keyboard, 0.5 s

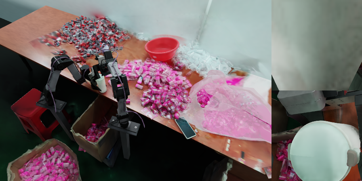R -278 969 926, -69 66 29, 61 32 72, 87. L -276 1105 929, 83 3 -56, -56 1 -83, 63. Camera 1155, 0 78 63, 100 0 0

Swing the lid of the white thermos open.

R> a16 r34 s18 L> s1 i1 l1 x41
